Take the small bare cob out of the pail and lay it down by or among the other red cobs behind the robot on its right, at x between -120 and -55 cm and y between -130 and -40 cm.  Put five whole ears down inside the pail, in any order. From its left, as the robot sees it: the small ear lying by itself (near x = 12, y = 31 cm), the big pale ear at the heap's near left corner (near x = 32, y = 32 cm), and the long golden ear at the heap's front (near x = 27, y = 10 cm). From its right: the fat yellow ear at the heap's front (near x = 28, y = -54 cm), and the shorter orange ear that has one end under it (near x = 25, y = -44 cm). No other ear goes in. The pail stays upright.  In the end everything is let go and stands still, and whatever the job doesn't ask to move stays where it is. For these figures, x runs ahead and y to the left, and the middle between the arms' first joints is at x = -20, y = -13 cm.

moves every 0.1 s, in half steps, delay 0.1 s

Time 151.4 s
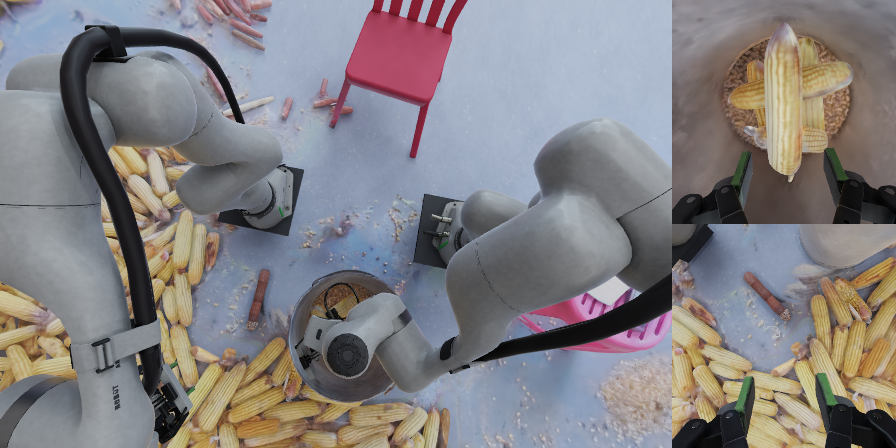C578 R422675207514597522560510421058e428591310 L507722223501600497451503587067e587591278

L532330504510504490500
L540336496512506492500
L560352474514506494500
L574368459514506496500
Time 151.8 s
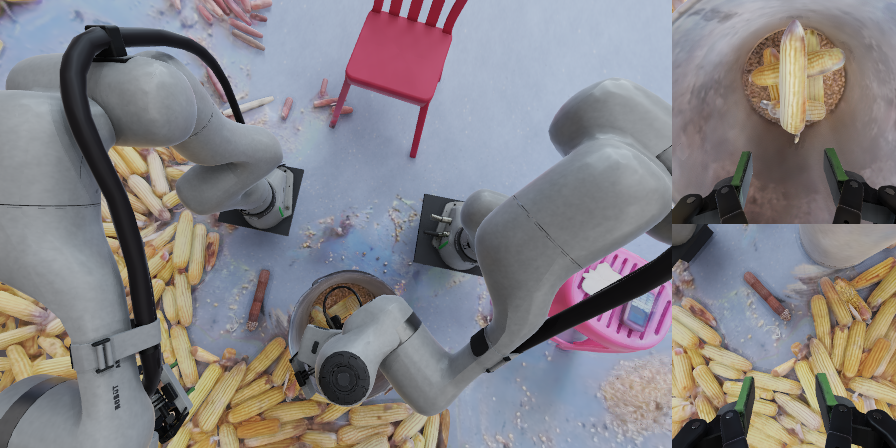C578 R422675207514597522560510421058e428591310 L510697220506600497451505587067e594590291

L580404451514506498500
L580434451514506500500
L576456455514506500500
L574472455514506502500
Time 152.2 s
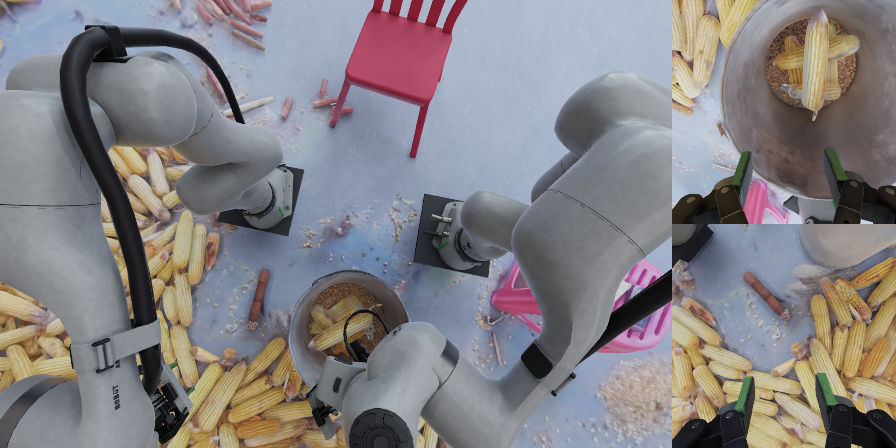C578 R422675207514597522560510421058e428591310 L519683211507600499450504587067e598590294

L574480453512506502500
L574484453512506502500
L576486451512508502500
L576486451512508500500
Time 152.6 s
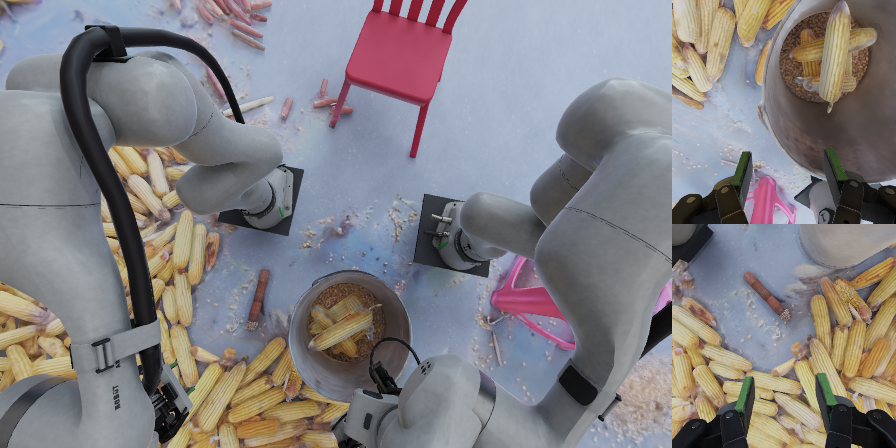C578 R422675207514597522560510421058e428591310 L531679201504600502450500586067e599590293

L576488449512508500500
L570490449510508500500
L562494454510508500500
L552496462510508500500
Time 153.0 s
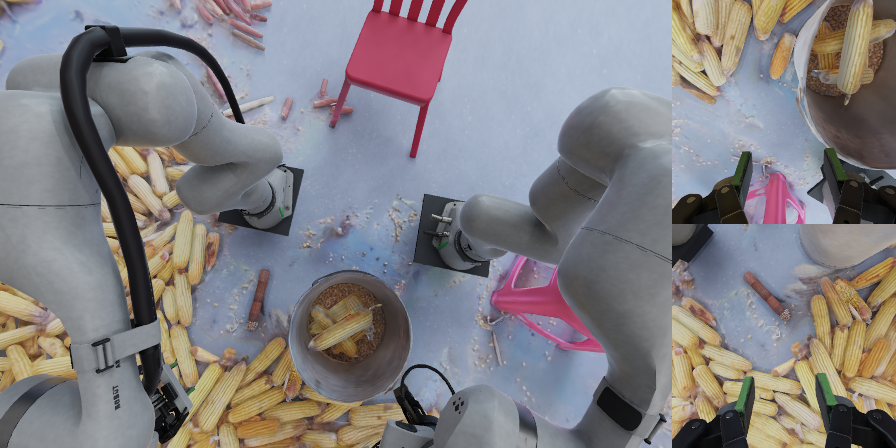C578 R422675207514597522560510421058e428591310 L541677191503600503449499586067e600590291

L542496472512508500500
L534496480512508500500
L528496486510508500500
L524498490510508498500
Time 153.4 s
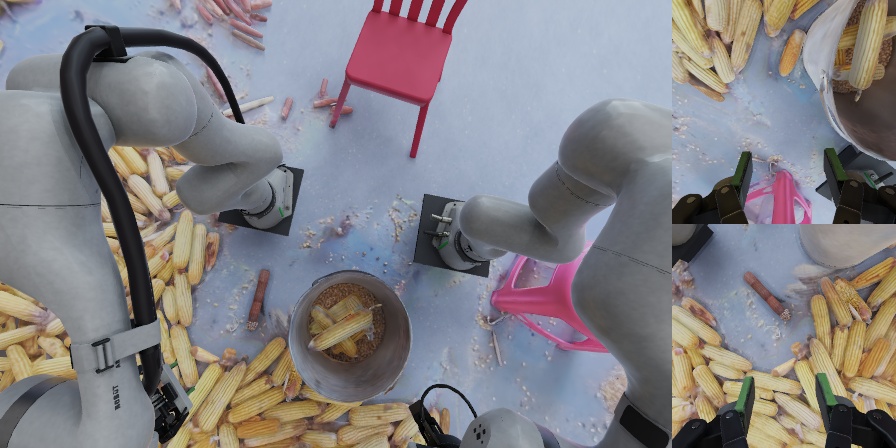C578 R422675207514597522560510421058e428591310 L547676185502600504449497586067e600590288

L522498494510508498500
L522498496510508498500
L522498496510508500500
L522498494510508500500
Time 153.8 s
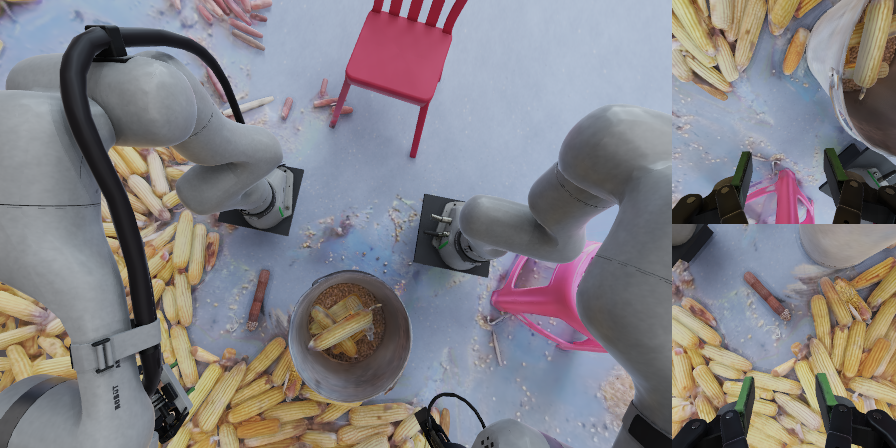C578 R422675207514597522560510421058e428591310 L549676183502600505449497586067e599590287

L520500498508508500500
L514500502508508498500
L510500506508508498500
L508500508508508498500
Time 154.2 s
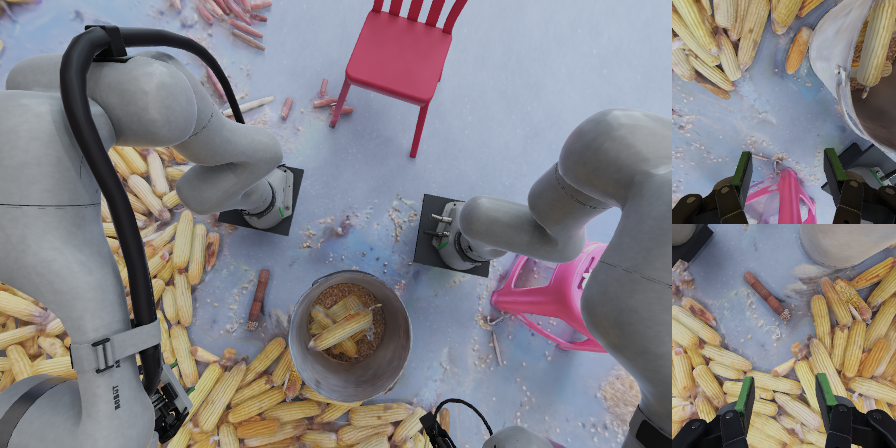C578 R422675207514597522560510421058e428591310 L551676181501600505449496586067e599589286

L506500510508508498500
L508502510508508498500
L506502508508508500500
L502502504506504500500
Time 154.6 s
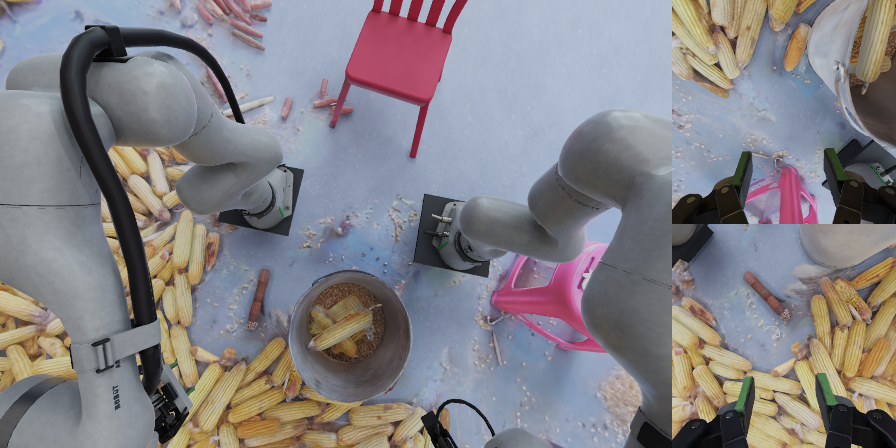C578 R422675207514597522560510421058e428591310 L552676182502600507451495587067e599589285

hold
L494500502
L494500504
L496498504
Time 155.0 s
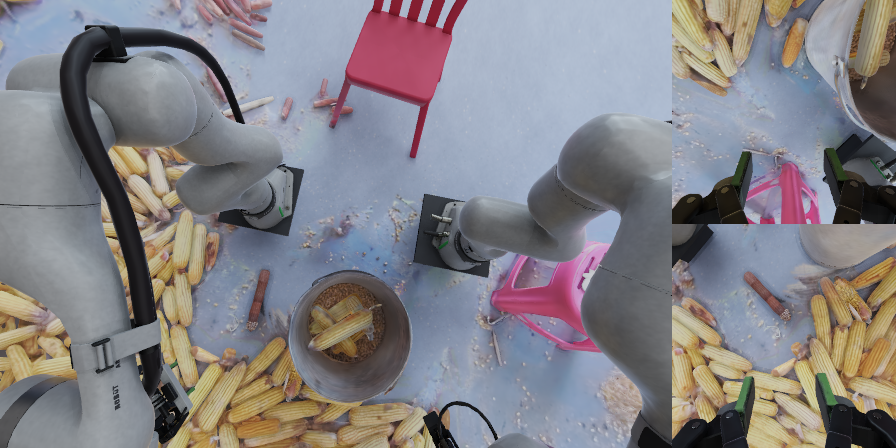C578 R422675207514597522560510421058e428591310 L553676182503600509452494588067e599590284

L498498502
hold
hold
hold
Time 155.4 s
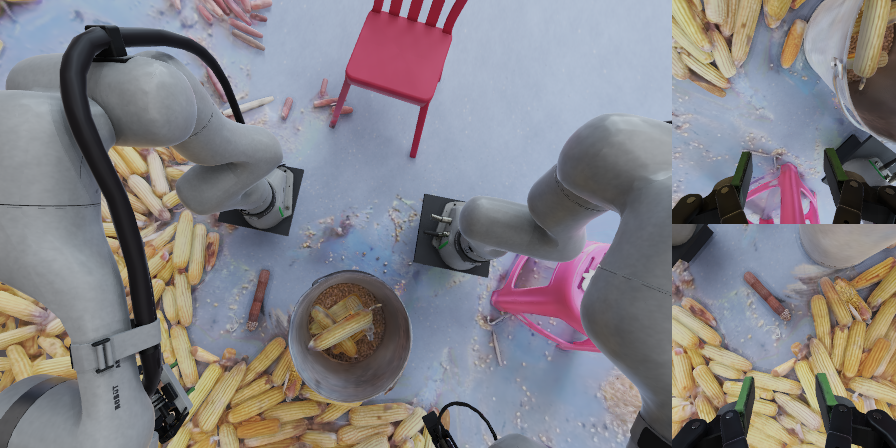C578 R422675207514597522560510421058e428591310 L552676182503600509452493588067e599590284

hold
hold
hold
hold
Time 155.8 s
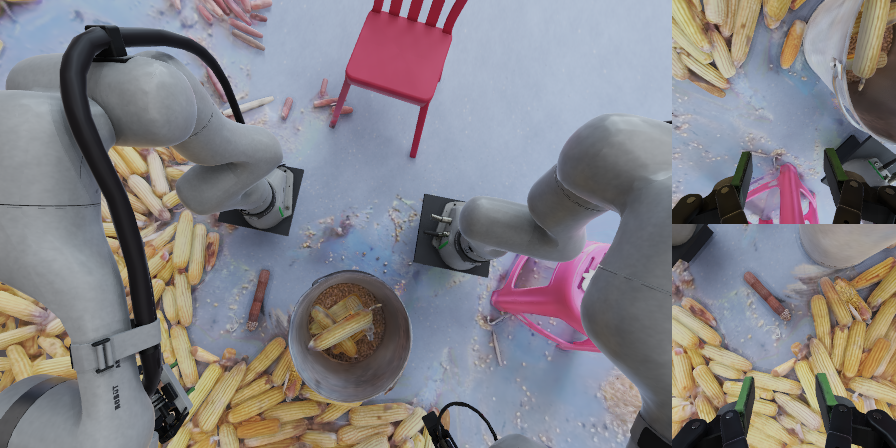C578 R422675207514597522560510421058e428591310 L552676182502600509452493587067e599590284

hold
hold
hold
hold
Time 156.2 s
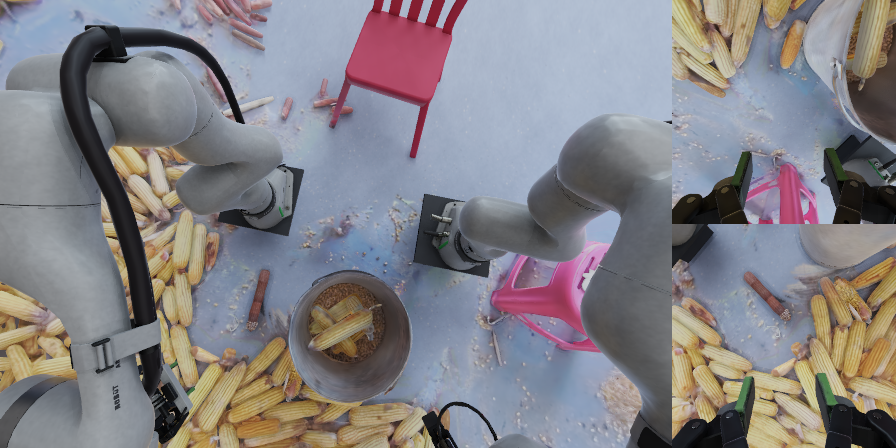C578 R422675207514597522560510421058e428591310 L552676182502600509452493587067e599590284

hold
hold
hold
hold
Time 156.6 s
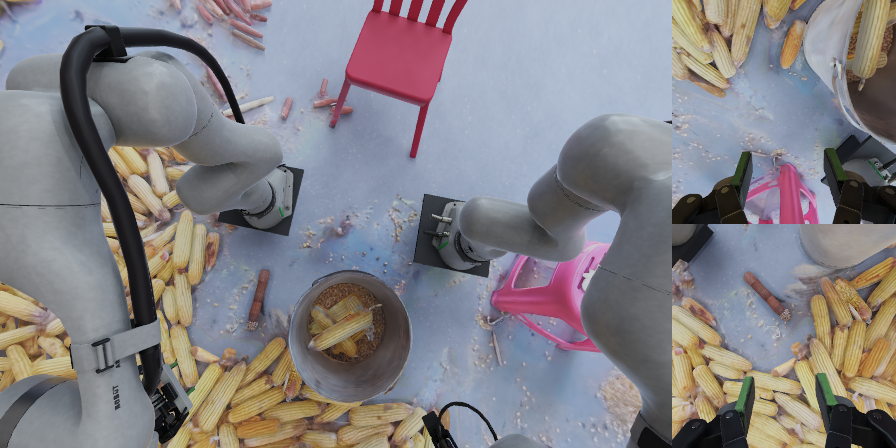C578 R422675207514597522560510421058e428591310 L552676182502600509452493587067e599590284

done
